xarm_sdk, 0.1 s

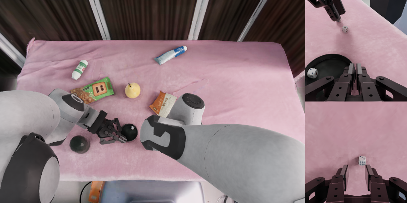R 358 -66 37, -25 27 -93, -71 -70 -1, 25. L 399 103 27, -41 -72 -56, -87 49 0, 4. Camera 232 -37 851, 38 0 -93, -3 -100 -1
right.set_servo_cartesian([358.0, -65.6, 37.1, -179.5, 21.7, -45.4])
right.set_gripper_position(252)
left.set_servo_cartesian([399.4, 102.9, 26.8, -179.9, -56.1, -119.6])
left.set_gripper_position(39)

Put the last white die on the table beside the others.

right.set_servo_cartesian([378.7, -30.2, 71.8, -180.2, 20.4, -44.9])
right.set_gripper_position(250)
left.set_servo_cartesian([399.2, 103.0, 26.7, -180.0, -56.0, -119.5])
left.set_gripper_position(1)
